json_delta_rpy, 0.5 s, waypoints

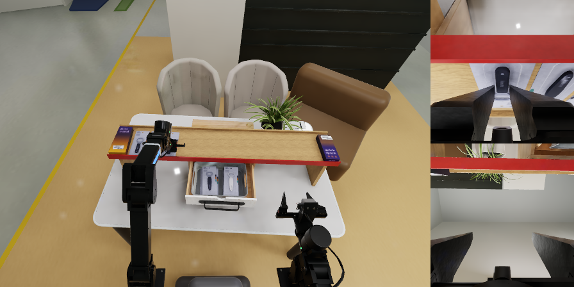R 245 -271 351, 100 -3 -3, 3 100 -2, 84. L 559 241 244, 54 -2 -84, 4 100 0, 19. Camera -116 57 1095, 63 -4 -77, -2 -100 3

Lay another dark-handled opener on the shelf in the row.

{"right": {"position": {"x": 0.0, "y": -0.1, "z": 0.0}}, "left": {"position": {"x": -0.2, "y": -2.4, "z": -0.5}, "rotation": {"roll": 0.0, "pitch": -0.1, "yaw": 0.4}, "grip": 0.38}}
